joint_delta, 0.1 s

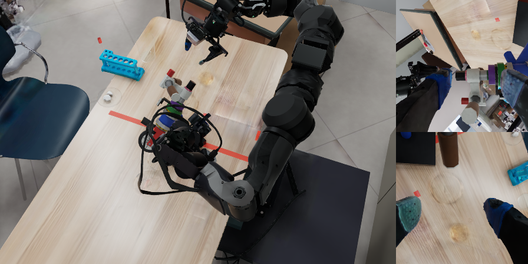R joints 53 57 -51 102 60 29 -63, 346 -126 269, 39 38 -83, 89 -40 23, 59. L joints -58 -79 66 102 54 21 -70, 224 143 294, -6 -77 -64, 49 53 -69, 46. Camera -20 739 1240, 21 -52 -83, -93 -38 0

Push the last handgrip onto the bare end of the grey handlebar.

R498521507509511509504501 L500500500500500500500501
